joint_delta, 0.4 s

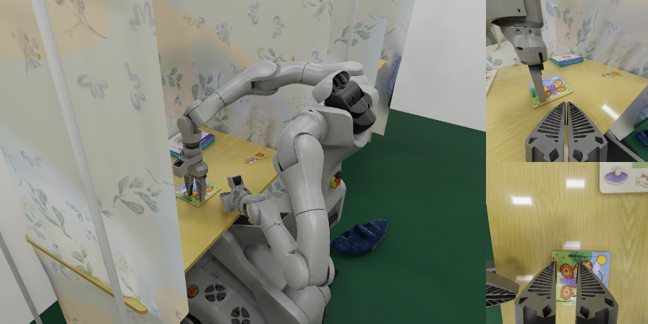R joints 6 8 -112 -64 53 -62 43, 480 91 23, 0 0 -100, 100 -1 0, 52. L joints 131 35 12 -147 -16 31 5, 367 51 50, 75 -44 -50, -51 -86 0, 4. Camera -419 1022 1061, 48 -67 -56, -81 -58 0

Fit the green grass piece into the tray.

R543409508388518487485501 L500500500500500500500501
